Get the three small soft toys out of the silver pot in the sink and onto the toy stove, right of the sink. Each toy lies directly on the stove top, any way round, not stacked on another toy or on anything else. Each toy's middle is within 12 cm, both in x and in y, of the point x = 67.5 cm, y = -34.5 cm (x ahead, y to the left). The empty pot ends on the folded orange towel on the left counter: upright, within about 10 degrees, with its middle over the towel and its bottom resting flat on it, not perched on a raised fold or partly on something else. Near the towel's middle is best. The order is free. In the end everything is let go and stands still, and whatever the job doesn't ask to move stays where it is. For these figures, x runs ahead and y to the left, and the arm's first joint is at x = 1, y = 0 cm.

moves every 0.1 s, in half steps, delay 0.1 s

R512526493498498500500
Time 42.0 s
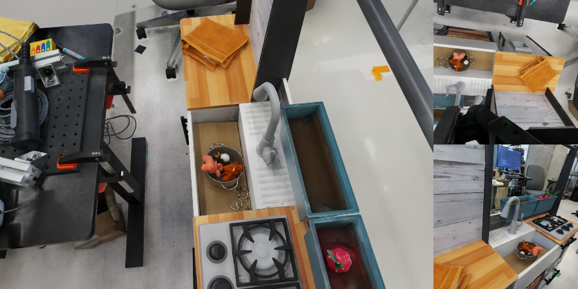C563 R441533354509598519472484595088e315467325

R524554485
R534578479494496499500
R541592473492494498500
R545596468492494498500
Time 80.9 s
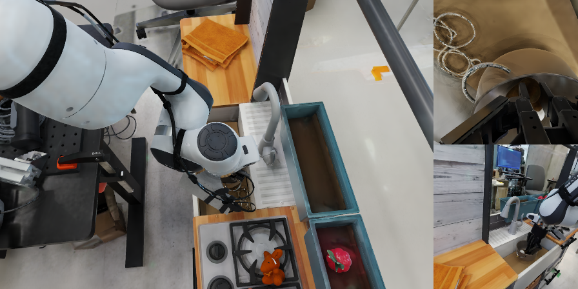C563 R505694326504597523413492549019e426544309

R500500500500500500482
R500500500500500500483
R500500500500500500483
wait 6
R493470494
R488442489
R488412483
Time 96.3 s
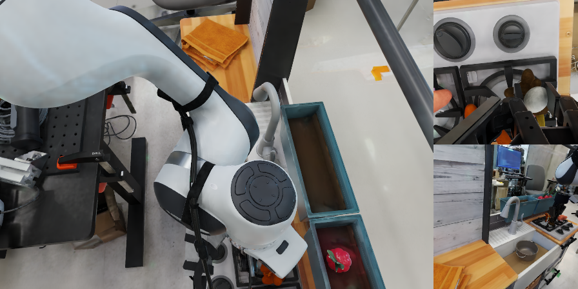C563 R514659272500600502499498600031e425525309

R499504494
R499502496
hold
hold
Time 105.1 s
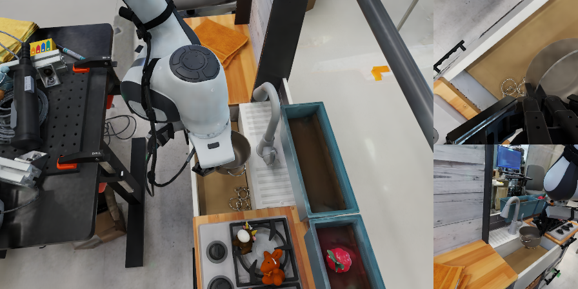C563 R499661317507600497553498585007e423510337

R460460505498500508493
R462474503498500508493
R467480502498502508493
R471478501498500508493
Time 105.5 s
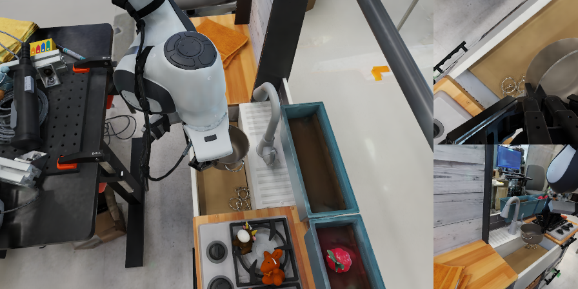C563 R498657317507600497552499585007e421506338

R477476503499502506493
R485480505
R491486504
R496496501
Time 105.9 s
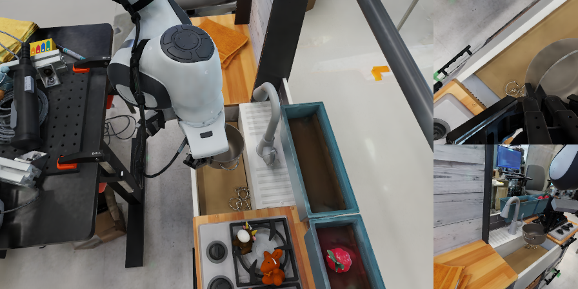C563 R495654318504600497552500585007e420503339

hold
R503506497
R505506497
R507506498
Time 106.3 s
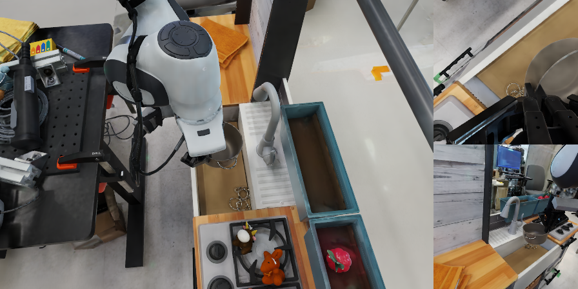C563 R494654318504600497553501585007e419502339

R507506498
R507506498
R507506498
R507506498
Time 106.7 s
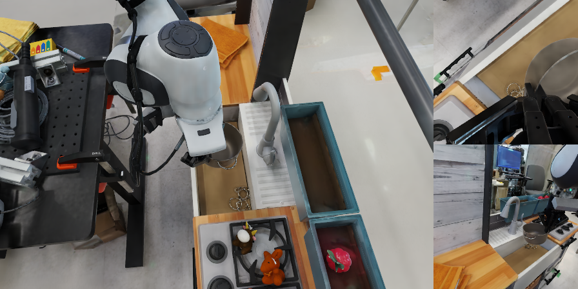C563 R494654318503600497553501585007e419502339

R507506498
R502500527
R499494557501500496493
R494488585
R492482603503498495493
R488476608504498493493
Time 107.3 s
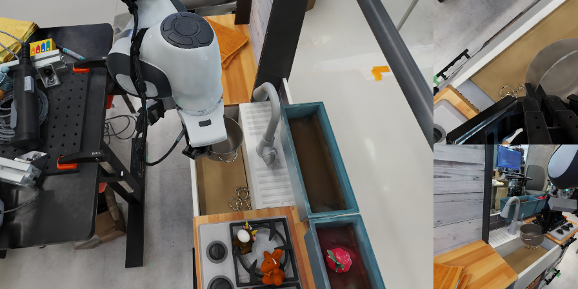C563 R494654325504600497553501585007e419502342

R484472603504500493493
R483468599504502493493
R481466598504502493493
R481466598504502491493
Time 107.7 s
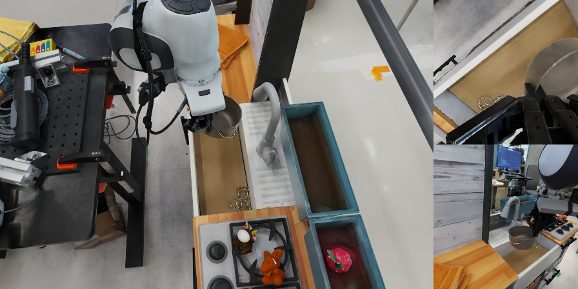C563 R494652340505600498552499585007e417501349

R481468598504502491493
R481470598504502491493
R483470597506504493493
R483472597506504493493
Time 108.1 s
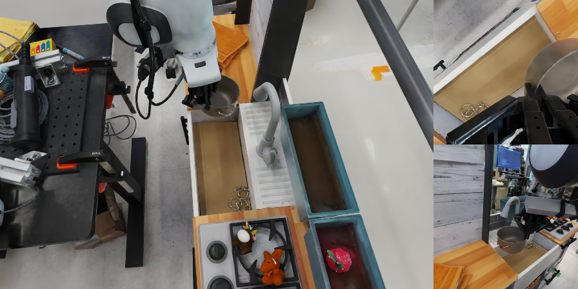C563 R493650355507600499551497586007e414499356

R485474597506504491493
R487474596506504491493
R489478598506504491493
R491480599506504493493
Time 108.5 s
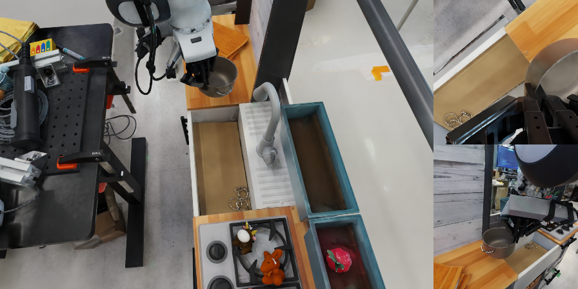C563 R492648370509600500552495586007e411498362

R493482597504502493493
R497484598504502493493
R501488597504504493493
R501494597504504493493
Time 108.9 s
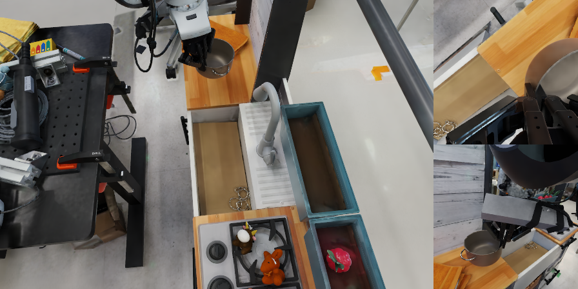C563 R490646385512599502551493586007e407498368

R504502596503504495493
R504508596503502495493
R506512596
R506516596503502497493
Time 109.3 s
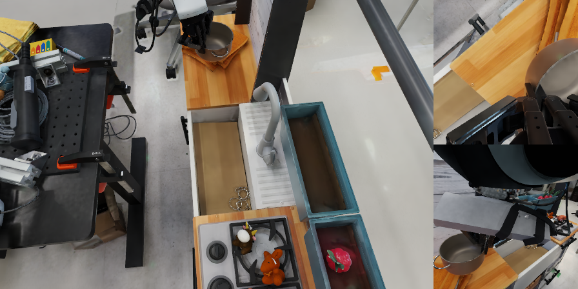C563 R490646399514599503551490585007e404500374

R505518598503504497493
R505518592503504497493
R506528579
R505536565
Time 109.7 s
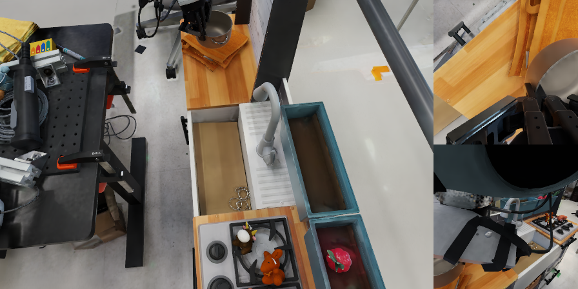C563 R490647413516599504551488585007e403505381

R506538551
R509530533
R507530522
R506528516
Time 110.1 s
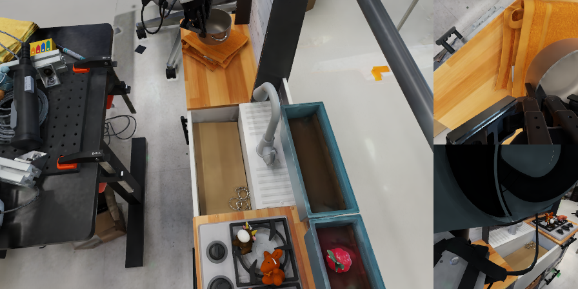C563 R490652420517599504551488585007e402510384

R505528514
R503528513
R501526513
R501524515
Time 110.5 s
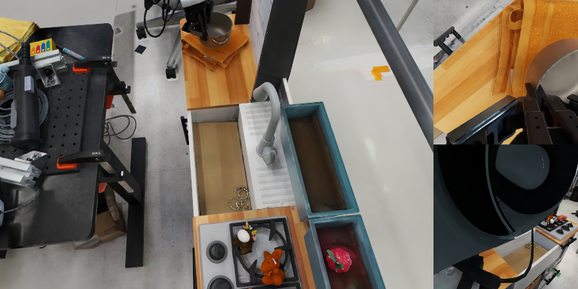C563 R490656421517599503551488585007e403513386

R501522515
R500520516
R499514514
R499510514
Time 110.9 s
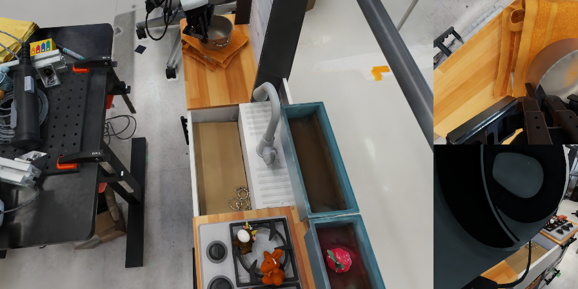C563 R491658421517599503551489585007e404516386

R497508514
R497506512
R497506512
R495506511
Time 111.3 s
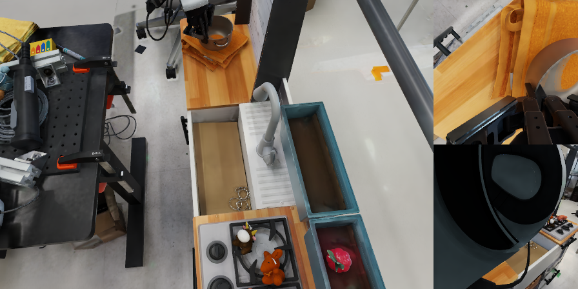C563 R491659421517599503551489585007e404516386

R495506511
R496506509
R497504505
R498504501
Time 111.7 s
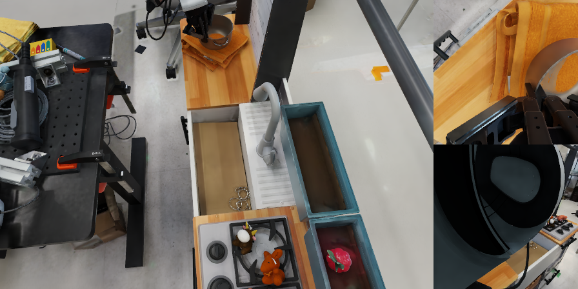C563 R491659423517599504553487584007e404517387

hold
hold
hold
hold
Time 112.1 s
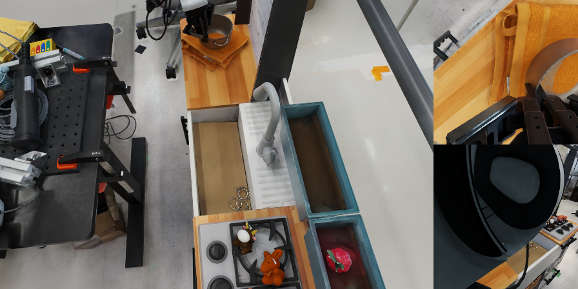C563 R491659423517599504553487584007e404517387

hold
hold
hold
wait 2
R499502498500500500523
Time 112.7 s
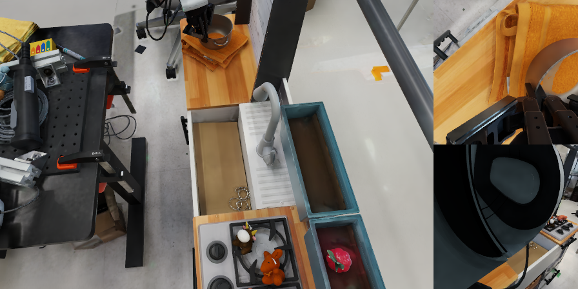C563 R491659423517599504552487584007e404517387

R499502498500500500523
R499502498500500500523
R504496499502500499514
R494454492
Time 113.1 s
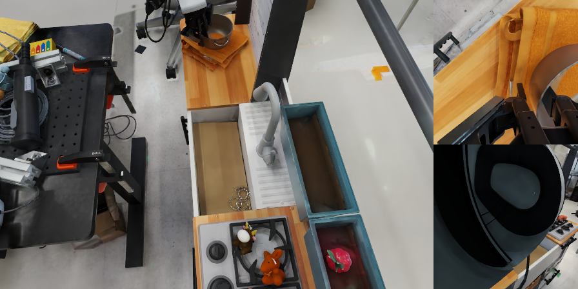C563 R489661423516599504552488585028e404517387

R480418487
R462384485502500500540
R448360485500500502540
R442344492500500502540
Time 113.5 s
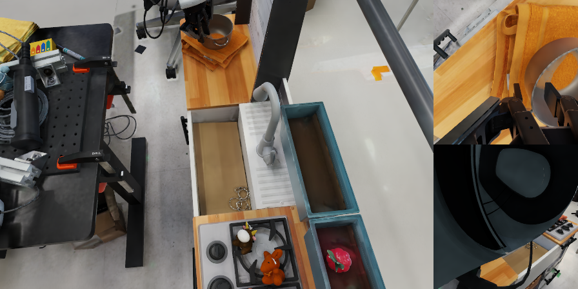C563 R490654423518598506552485584037e402512386

R437342495497500503540
R443384490497502505537
R452426484494502507528
R464462477494504507519
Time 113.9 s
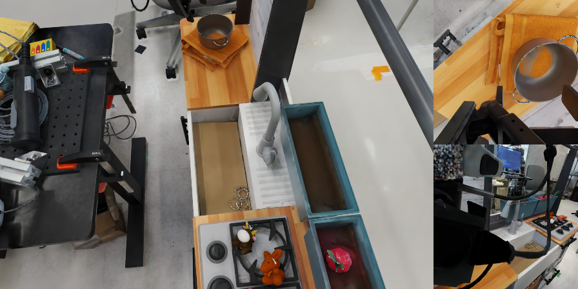C563 R485635425519598508550483585073e395498384

R475484474493504504510
R481488477493504504500
R484486482493504502500
R486484488495504503500
